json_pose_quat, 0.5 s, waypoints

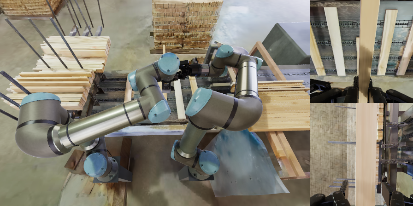R 488 -126 429, 3 100 0, 0 0 -100, 56. L 408 -85 431, 50 -1 -87, 3 100 1, 14. Camera -119 -33 1041, 53 1 -85, -2 -100 -2
{"right": {"position": [0.488, -0.126, 0.429], "rotation": [0.707, -0.707, 0.010, -0.011], "gripper": 0.056}, "left": {"position": [0.408, -0.085, 0.431], "rotation": [0.257, 0.016, 0.966, -0.002], "gripper": 0.014}}

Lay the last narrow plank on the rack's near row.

{"right": {"position": [0.487, -0.173, 0.429], "rotation": [0.708, -0.706, 0.011, -0.011]}, "left": {"position": [0.395, -0.012, 0.435], "rotation": [0.253, -0.143, 0.956, 0.041], "gripper": 0.000}}
